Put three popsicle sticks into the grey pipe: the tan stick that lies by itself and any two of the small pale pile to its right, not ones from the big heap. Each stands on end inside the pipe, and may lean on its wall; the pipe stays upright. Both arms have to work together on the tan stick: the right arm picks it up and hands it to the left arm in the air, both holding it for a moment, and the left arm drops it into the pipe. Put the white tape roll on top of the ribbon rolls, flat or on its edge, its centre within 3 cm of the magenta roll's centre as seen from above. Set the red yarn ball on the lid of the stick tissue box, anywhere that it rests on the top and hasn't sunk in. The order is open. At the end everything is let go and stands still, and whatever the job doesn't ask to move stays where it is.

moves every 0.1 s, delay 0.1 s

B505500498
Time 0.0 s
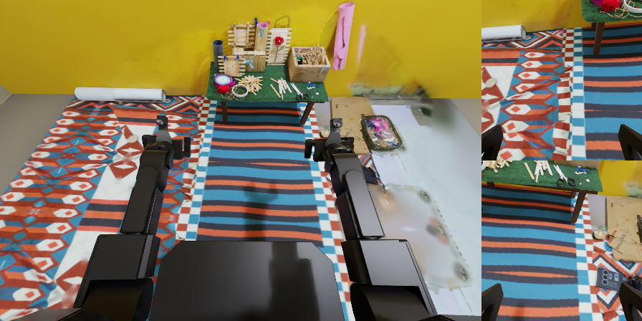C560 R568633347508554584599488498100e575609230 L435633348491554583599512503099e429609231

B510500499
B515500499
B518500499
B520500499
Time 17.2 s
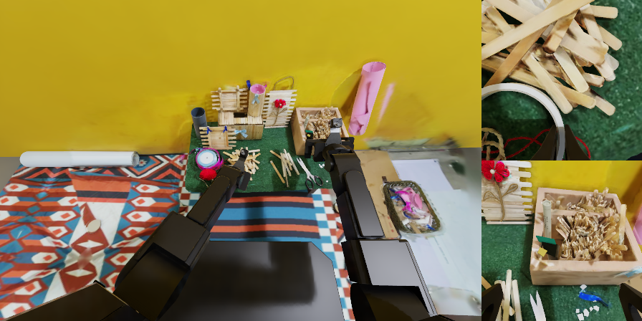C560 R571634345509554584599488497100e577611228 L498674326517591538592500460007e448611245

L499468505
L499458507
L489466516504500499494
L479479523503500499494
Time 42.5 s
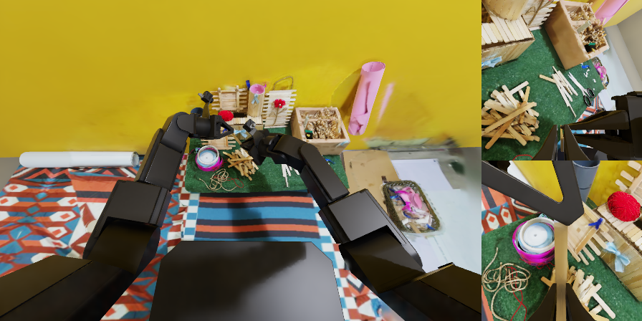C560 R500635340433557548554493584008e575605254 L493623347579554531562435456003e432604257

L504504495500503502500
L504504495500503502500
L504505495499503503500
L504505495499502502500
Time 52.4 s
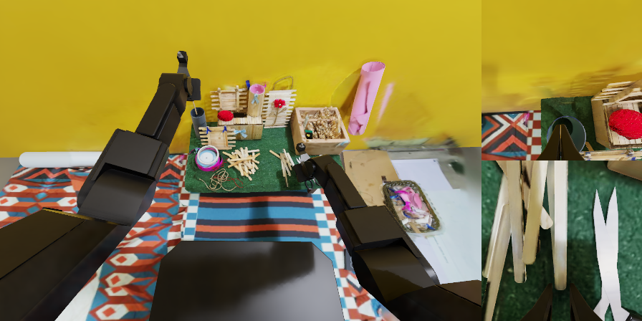C560 R560676331492596526596500528014e581606245 L454617386499572569600503498001e430589279

R501500499500500500495 L504538495497499498500
R501500499500500500495 L503536495497499498500
R501492502500500500495 L503531495497499498500
R501484504500500500495 L503527495497499498500
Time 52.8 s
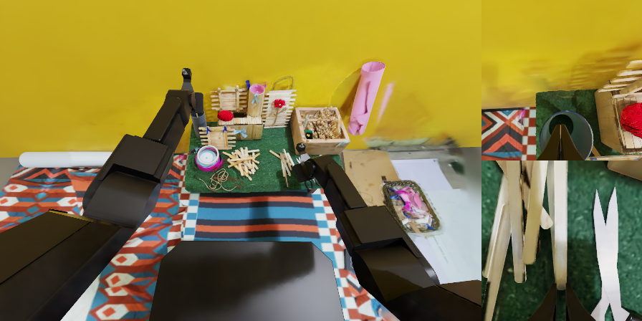C560 R560676330492596526596500528008e581606245 L454632385500574568600502499001e432590279

R499474509502499501505 L504515497499500498514
R497468511504499502500 L504508497499499498513
R490471511508496504500 L504502499500499498510
R482477508511492506500 L505502499
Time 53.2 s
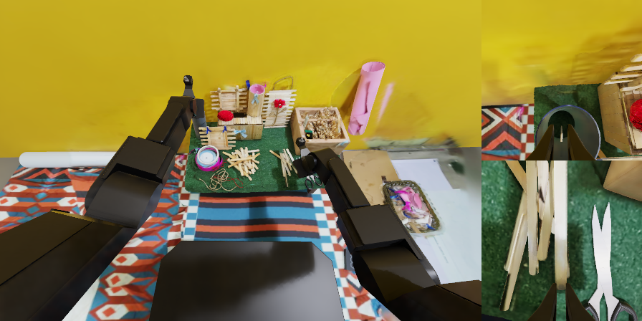C560 R557667333490596527595501530008e581606244 L454637385500575567600502498012e433591279

R479484502511491507500 L505493497
R477490497510491507500 L505485496
R479493495509491505500 L506471494501501497500
R480492497508492505500 L506463491501502496500
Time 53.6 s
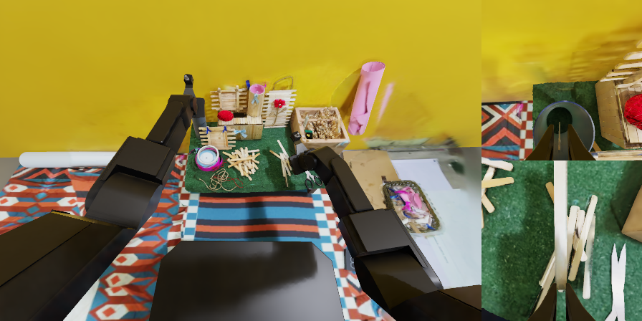C560 R548660336477589540590504543008e582607242 L456635383501576565600501498012e433591278

R485493498507494504500 L502462491502502496500
R482492498508493505500 L506472483501505491506
R478491497509491506500 L513481474500509486506
R486495496505494503500 L504491480500504491500
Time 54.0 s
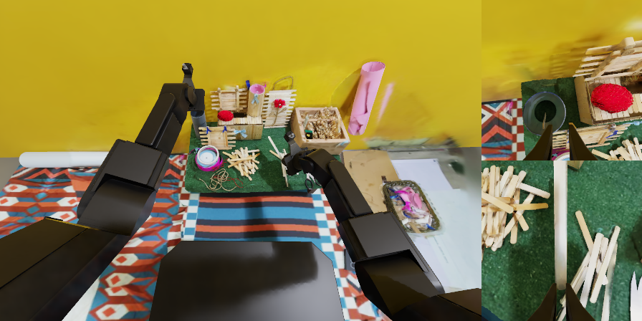C560 R539656337466581548585505553008e582607241 L461623378513577562599491489015e429593274

R486495496506494503500 L501492480499504491506
R480492498509491506500 L509488476498508486506
R475492496509489506500 L508488471499509485508
R476492497509490506500 L507493469498509485506
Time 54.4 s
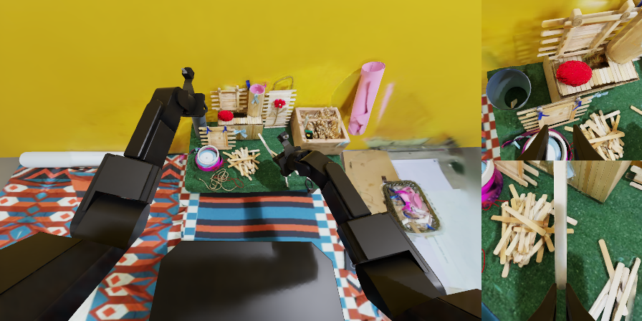C560 R531653337455573552579505561008e582607241 L467621369531576557595478479021e427596268

R477492499510491506500 L508491470498509485508e499513475
R477493499510490505500 L508489471498508485506e500512477
R476493499509490505500 L510489471498508484508
R477491502510491505500 L512491470498509486506
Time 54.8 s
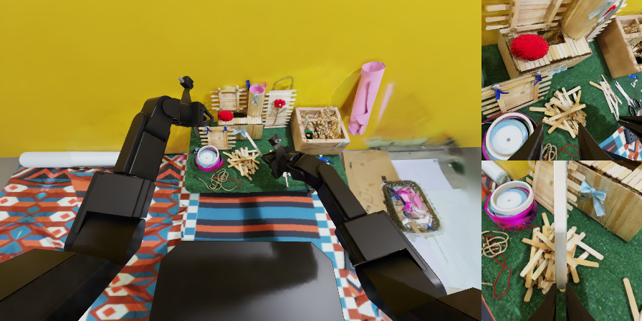C560 R518648336439557555567501574008e582607242 L474619354558569543581454463030e425600259

R477491502510491506500 L511494473497508486507
R476492501509490506500 L513495476498508486505
R481496501506492504500 L515503487499504491500
R486497501504495503500 L516510496498501495500e503502499
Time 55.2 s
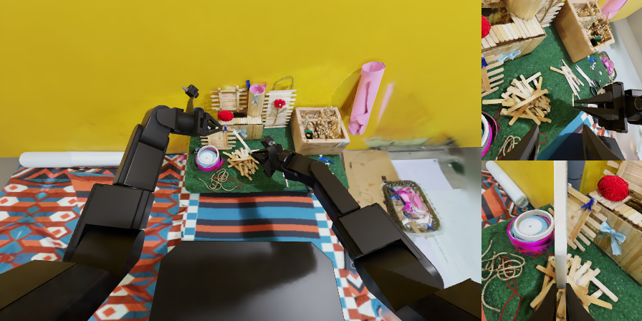C560 R509644336428544554558495581008e582606246 L481617344575559531566440454037e425603254

R493500500502498501500 L514507500498500496500e502500502
R496502499 L514511499
R497501500 L513509503
R497500500 L515508503
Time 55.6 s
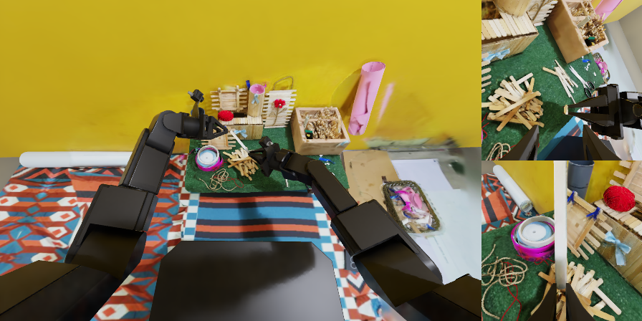C560 R507643337425541553554492583008e582605248 L486620343578555530563436455037e426603254

R497500500 L516506502
R497500500 L513505502
R497499500 L510504503
R497500500 L511504502
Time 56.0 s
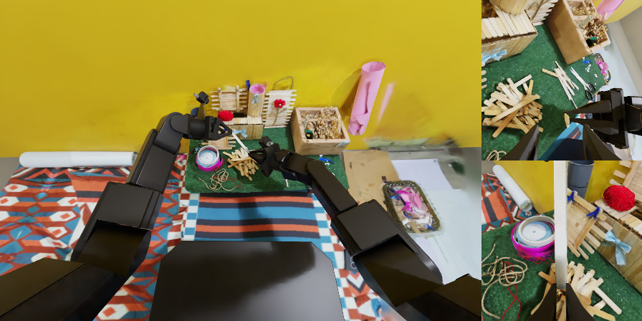C560 R507643337425541553555492583008e582605248 L489622344578555529562436455037e427603256

R497499500 L512504502
R497500500 L512504501
R497499500 L510503501
R497500500 L508501500
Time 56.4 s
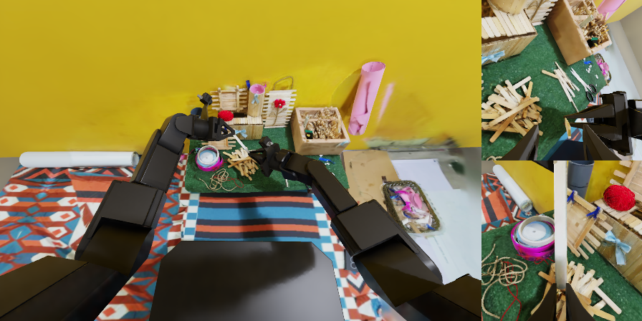C560 R507643337425541553555492583008e582605248 L491624345578555529562436455037e429603257

R497499500 L506499500
R497500500 L506499500
R497499500 L506499500
R497499500 L506499500
R497499500 L506499500
R497499500 L506499500
R497499500 L504499500
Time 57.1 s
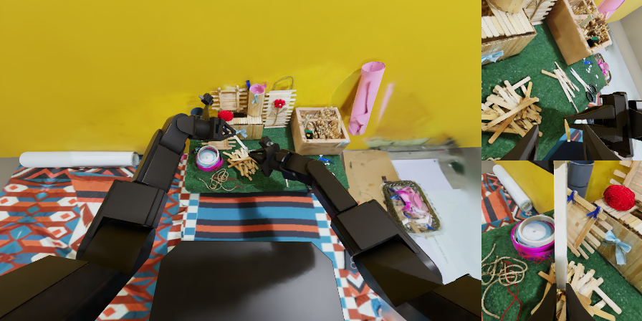C560 R507643337425541553555492583008e582605248 L492625345578555529562436455037e430603257

R497499500
R498499500
hold
hold
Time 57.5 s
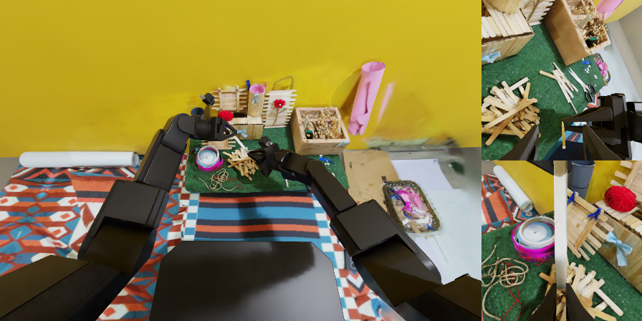C560 R506643337425540552554493584008e581605248 L493624345578555529562436455037e430603257

hold
L500500500500501500463
L500500500500500499463
L500500500500500499477
hold
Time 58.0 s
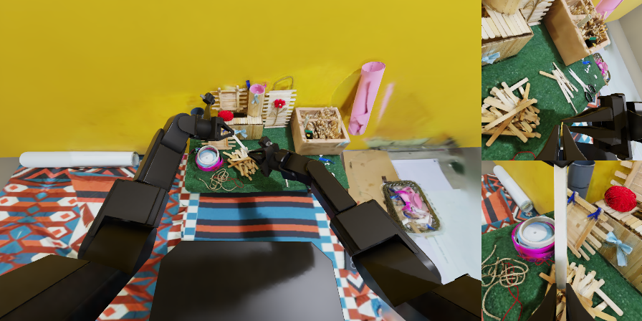C560 R506643337425541552554493584008e581605248 L493624345578555529562436454002e430603257

hold
hold
hold
R500500500500500500514
R500500501500500500513
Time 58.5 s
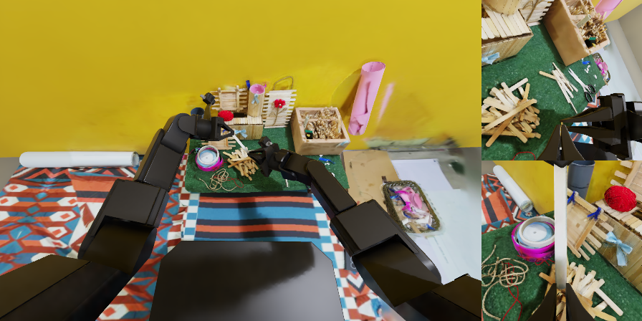C560 R506643337425541552555493584010e581605248 L493624345579555529562436454001e430603257

R500500500500500500508
hold
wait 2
R505495496 L497497504501498503500
R511489492 L494495507501496505500
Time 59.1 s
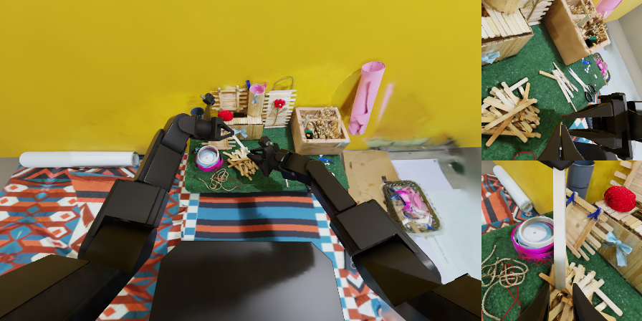C560 R506643336425541552554493584019e582605248 L493625345578555529562436455000e430603257

R523485490497503498500 L489490513503493509500
R539490488493507494500 L486483519505491512500
R540500493491510492500 L486477522507490513500
R533506498490511492500 L487474524508490514500
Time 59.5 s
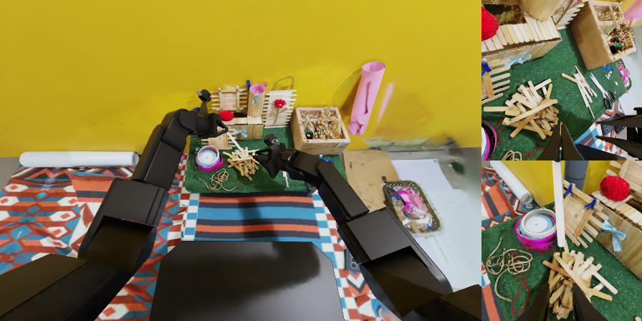C560 R511640333428547551557497582019e584606243 L488625349568564536574444462001e430603258

R526508500489511493500 L488476523507490513500
R525509500488512492500 L487477523506490513500
R522509499488512493500 L488477522506490514500
R518508499488511494500 L490477522506490514500
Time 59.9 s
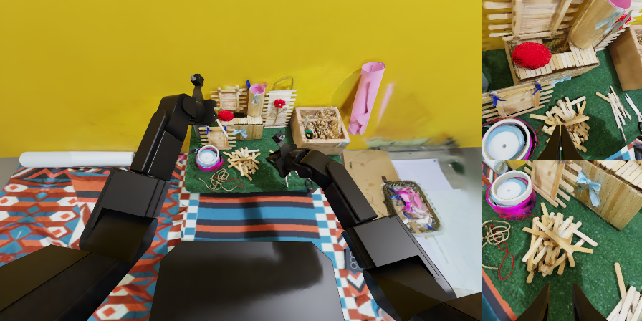C560 R524644333445566551569501572019e585606240 L479620359544574551590464474001e430601262

R520509499488511493500 L492478522505490513500
R521509500488511493500 L491479522505490513500
R520507502489511494500 L487482524505491512500
R518507503490511494500 L483487524503492511500
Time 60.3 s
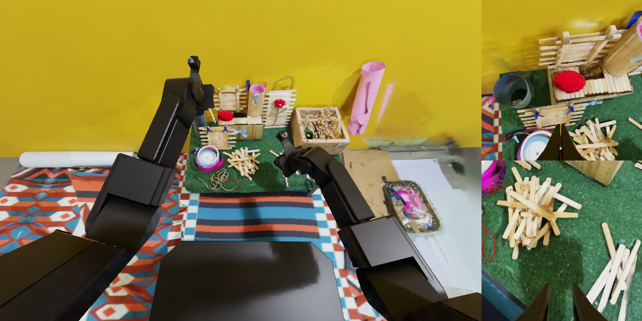C560 R533650332463582543581505558019e582607239 L471611369516576563599488490001e433597270

R513503504494507496500 L485494518501494508500
R515506503493507495500 L483497518501497505500
R522511501489510493500 L476499521500497505500
R515507503492508496500 L478499516500497504500
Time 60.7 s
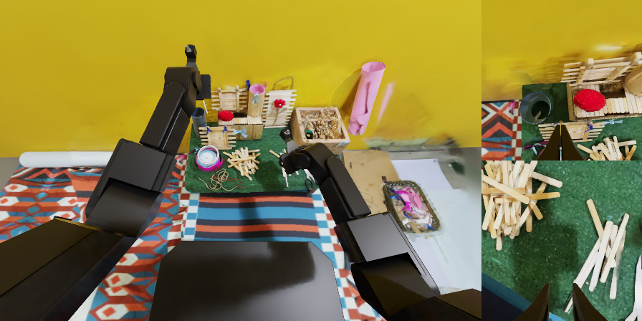C560 R539652332475590536588506548019e580608241 L465608377504575566600497497001e433593276

R515507504492508495500 L477497513
R521511501489510492500 L479501511
R521518501487511492500 L482500509
R520523500487510493500 L486497506
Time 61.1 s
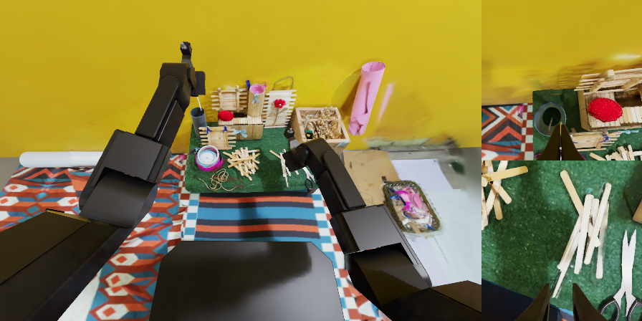C560 R546656332488596525593503536019e578607245 L460609382501575566600500498001e431590279

R511517499492505496500 L493496503
R508518497495503498500 L493496502
R506519497495502498500 L494496502
R506520497494502498500 L494496502
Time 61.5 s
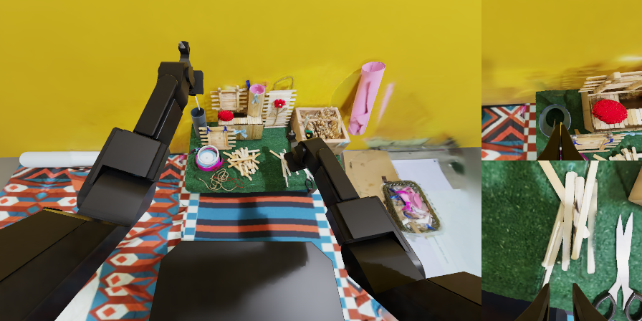C560 R549663332494599515595501530019e576606249 L459609382501575566600501498001e430589279

R504516498496502499500 L494496502
R503511498 L494496502
R502510497498500499500 L494496502
R502509498 L494496502
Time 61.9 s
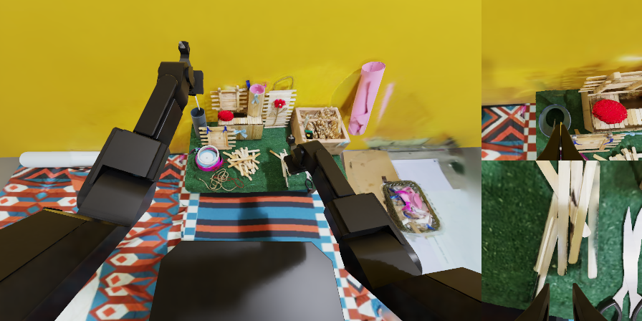C560 R551668331495599511596501528019e575606251 L459609382501575566600501498001e430589279

R501509499498500499500 L494496502
R500509499 L495497502
R500508499498500499500 L496499501
R501507498
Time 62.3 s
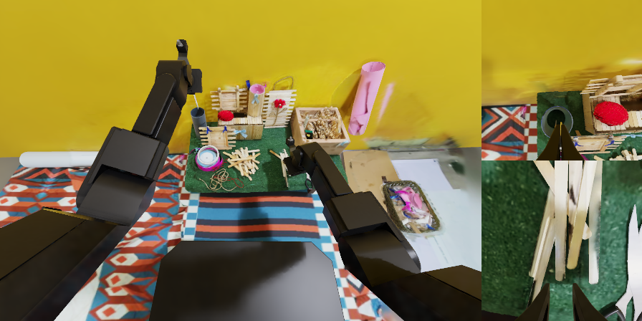C560 R551671331496599509596501527019e575605252 L457608383500575566600500499001e430589279

R501505499
R500502499
hold
hold
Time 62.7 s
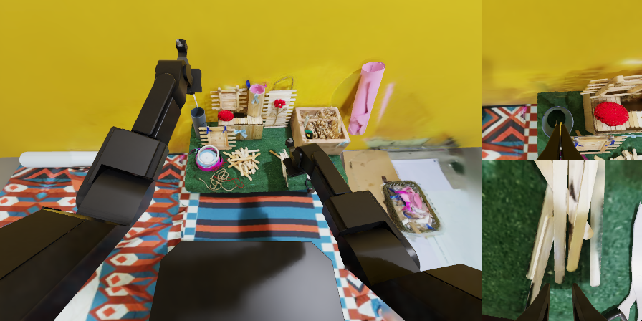C560 R551673331497600508596501527019e575605253 L457608383500575566600500499001e430589279

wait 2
R500503500 L500503500
R500506500501500500500 L500506500
R500506500 L500506499
R500506498 L500508499
R501506499500500501500 L501509499
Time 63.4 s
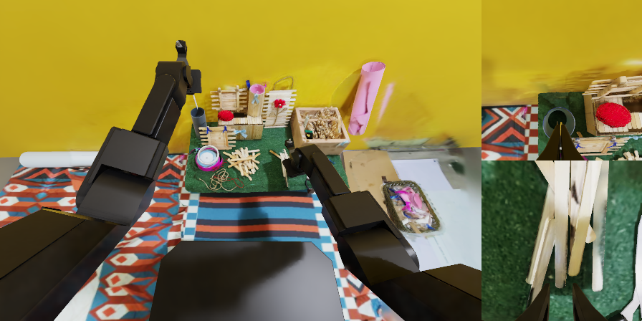C560 R551674331496600509596501528019e575605253 L457609383500574567600501499001e430589279

R501505499 L501510498
R502504499 L502510498
R502504499 L502512497
R502503499 L502512496
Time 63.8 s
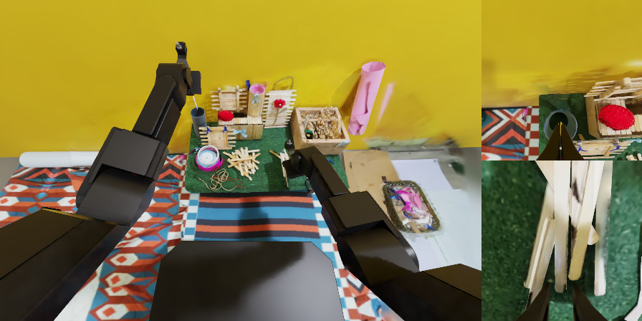C560 R551676330496599510596501527019e574605253 L456610384500574567600501499001e430589279

R502503499 L503513496
R500500500 L500500500500500500500
L500500500
hold
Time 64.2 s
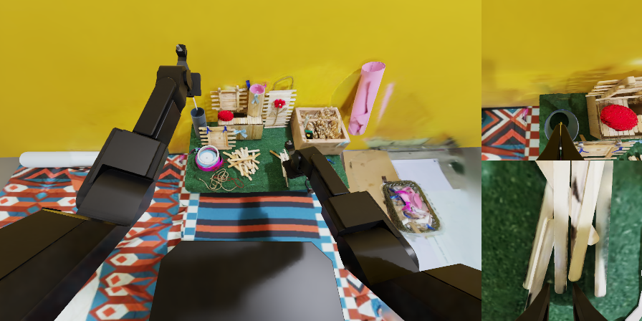C560 R551676330496599510596501527019e574605253 L456612384499574567600501500001e430589279

hold
R500500501500500500495 L501506499
R500501500500500500495 L502513499
R500501500500500500491 L503528498
R500501499500500500493 L505540497497501499500
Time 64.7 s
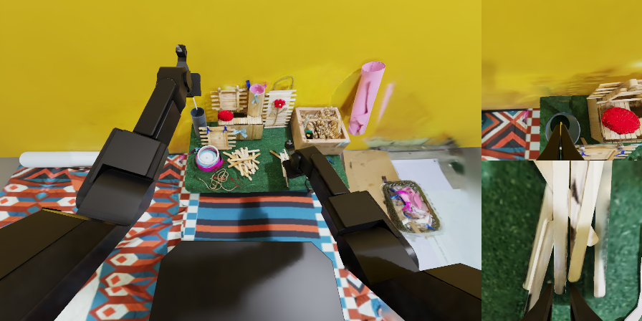C560 R551676331496599510596501527013e574605253 L455613385499572569600502500001e430589279

R500501499500500500495 L506547493495501498500
R500501499500500500495 L508546492495500498500
R497493500500500500495 L509541494496500499500
R494485500500500500495 L509538495497501499500
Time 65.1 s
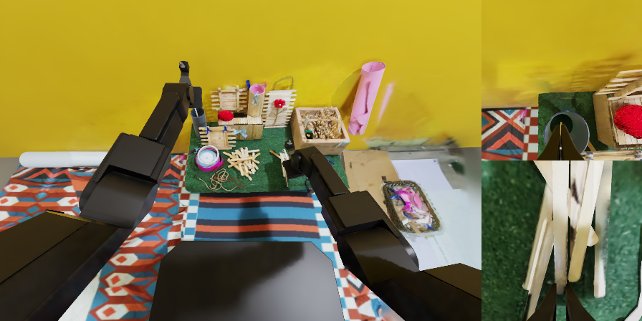C560 R551676330496600509596501527008e574605253 L454626385499573568600501500001e431590278

R488476503502499501505 L508533495
R484471505503498502500 L507527494
R480476502506495504500 L509516495498500499514
R479481501509492505500 L510509496499501499513
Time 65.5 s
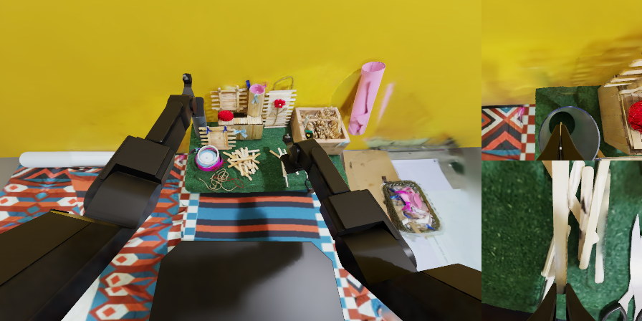C560 R547667333496599511596501530008e573606253 L454636385499574567600501500002e433590279

R478486498510490506500 L511505497499501499510
R479488498510490507500 L509505497
R482488499510490506500 L509496496
R483488499510490505500 L510487495
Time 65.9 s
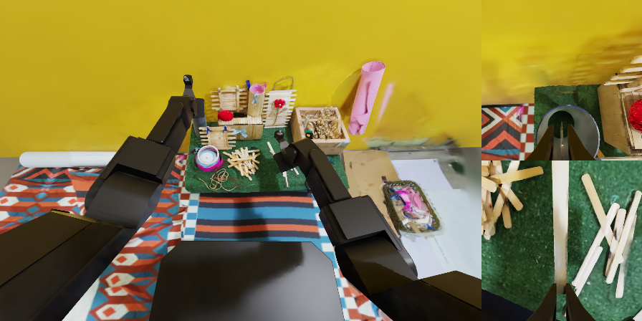C560 R538661334485596522591505541008e573607250 L454637385499574567600501500012e433591279

R488490498509492505500 L511472493501503498500
R493492498508493504500 L512464490502504496500
R498495497506494502500 L507464490502503497500
R494494498507492503500 L511474481501507492506
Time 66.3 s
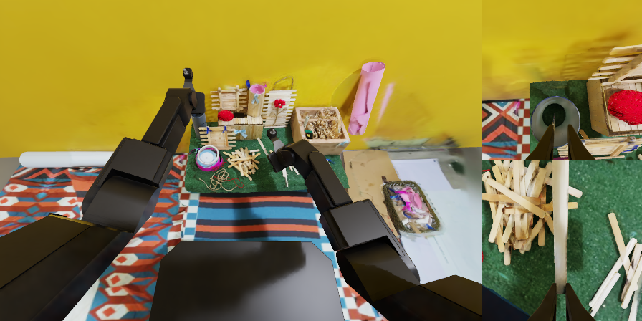C560 R529656335473591533585506553008e574607248 L457629382503577564600499498012e432592277

R488491499510491505500 L520481473500511486506
R497495497506495502500 L510493478499507493500
R497496496505494502500 L510496479499507493506
R492493498508491504500 L519492474498511487506e497512480
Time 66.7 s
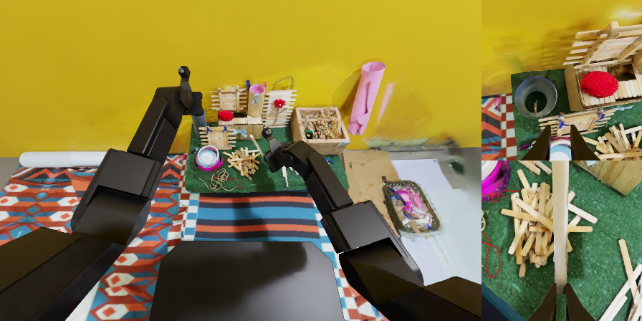C560 R522652336463584540577504563008e575607247 L462622373521577561598484487017e427595270

R489491499510490504500 L519493467498512486508e496514474
R488490500510490504500 L517496465497511485506
R488490500510490504500 L517494467498511486508
R489490501510491504500 L516492468498511487506
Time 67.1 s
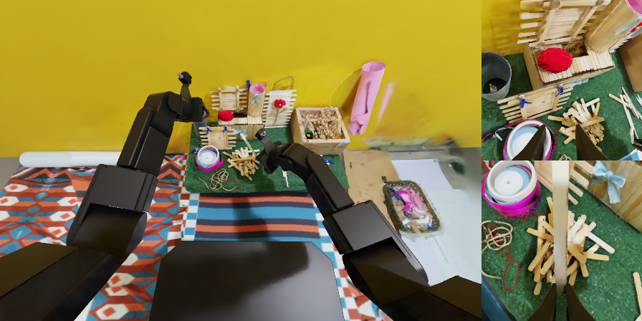C560 R513649336449574544567502574008e577607248 L470620361547572551588463472026e425599262

R489489503510491504500 L517494467497512487508
R489489504511491504500 L517495467497512487506
R495493503508493502500 L518497469497511487507
R501499501504495500500 L520500471497510488505
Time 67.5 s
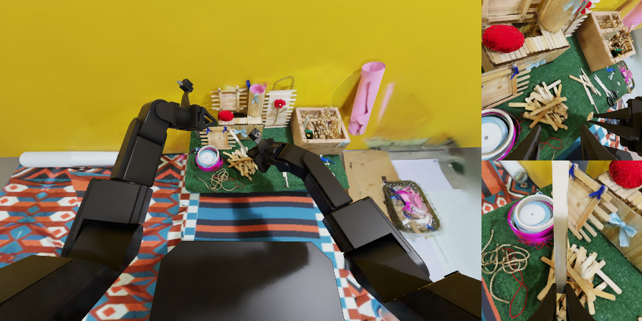C560 R505642337437561547557495582008e577606250 L477617349569562538573445459034e424601256

R506503501502498498500 L524507482498507492505
R509504502 L526511492499504495500e505502501
R509504501 L523509495498503496500e504500504
R509503501 L523515494497505500500
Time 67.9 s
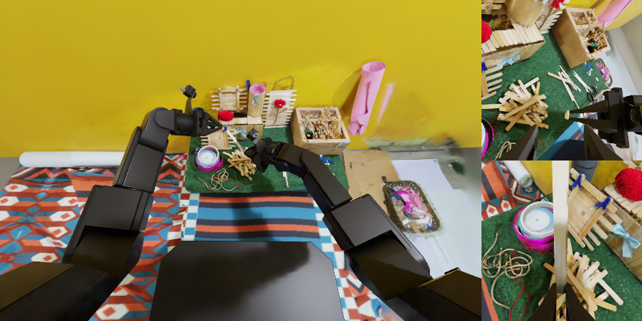C560 R503642337434559547554493584008e578605251 L481617345577555534564437455039e424603254

R509503501 L524513497499504500500
R509503501 L526511498499504500500
R509503501 L526510497498504500500
R509503501 L522508497499503500500
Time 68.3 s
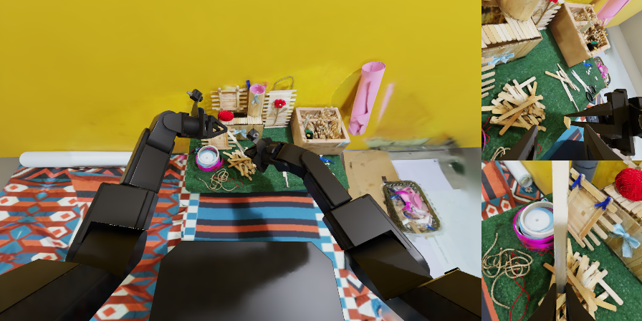C560 R503642337435559547554493584008e578605251 L486621345578554531562436456039e426603255

R508503501 L520508497500503501500
R504501501 L521508495499504501500
R502501500 L522508495499504500500
L522506497499504500500
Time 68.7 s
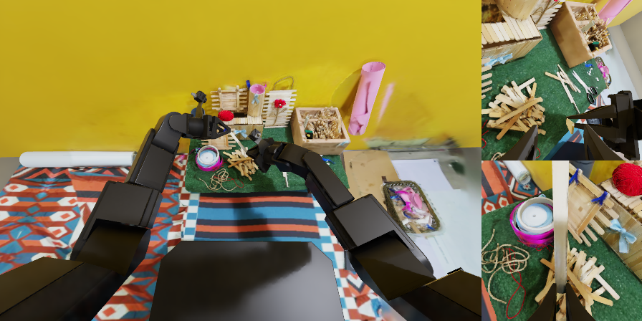C560 R505642337435560547554493584008e579605251 L488623346578554532563436456039e427603256

L519506496499504501500
L517504495500503501500
L515503494500503500500
L515504493499504500500
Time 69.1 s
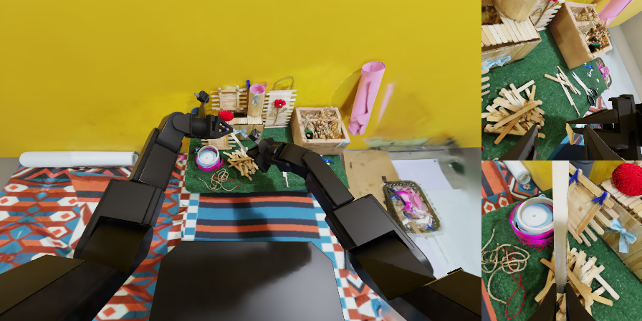C560 R505642337435560547554492584008e579605251 L489623347578554532563436456039e428603257

L515504492499504500500
L515504493499503501500
L515503493499503501500
L516502493500504500500
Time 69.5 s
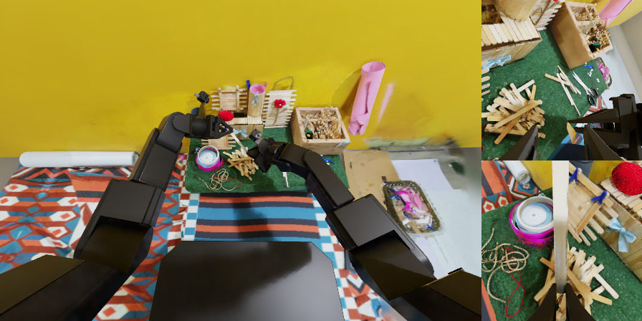C560 R505642337436560547554492584008e579605251 L489624347578554532563436456039e428603257

L516502493500504500500
L515502493499504500500
L515502493499504500500
L515503493499503501500
L515503493500503501500
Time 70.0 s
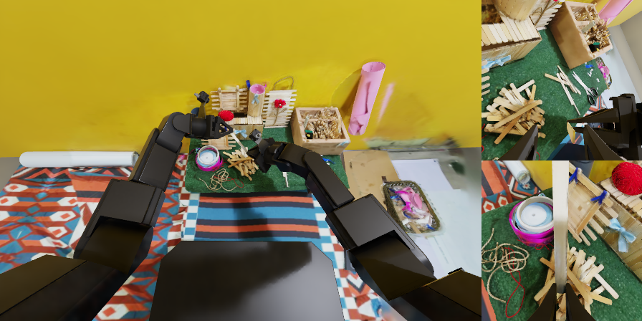C560 R505642337436560547554492584008e579605251 L489624347578555532563436456039e428603257

L516502493500504500500
L516503492499504500500
L516502493499504500500
L515502493500504500500
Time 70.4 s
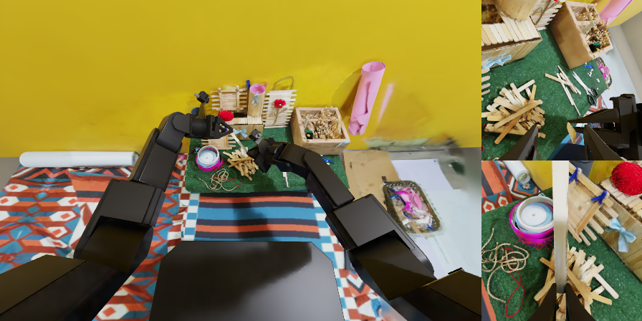C560 R505642337436560547554492584008e579605251 L489624347578555532563436456039e428603257

L515502493500504500500
L515503493499503501500
L515503493499503501500
L516502493500504500500
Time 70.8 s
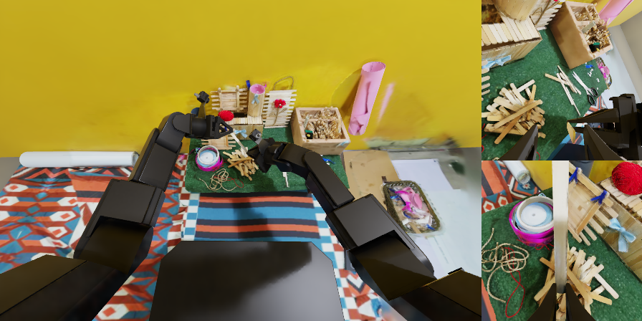C560 R505642337436560547554492584008e579605251 L489624347578555532563436456039e428603257

L516502493500504500500
L515502493499504500500
L515502493499504500500
L515503493500503500500
L515503494500503500500
L517503492499504500500
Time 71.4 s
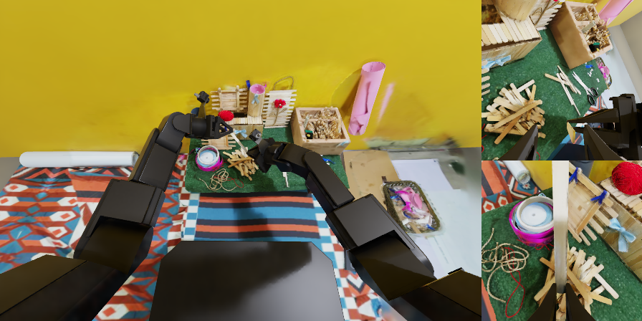C560 R505642337436560547554492584008e579605251 L489624347578554532563436456039e428603257

L519504490499504500500
L520504490499503500500
L521504489499504500500
L519505489500504501500
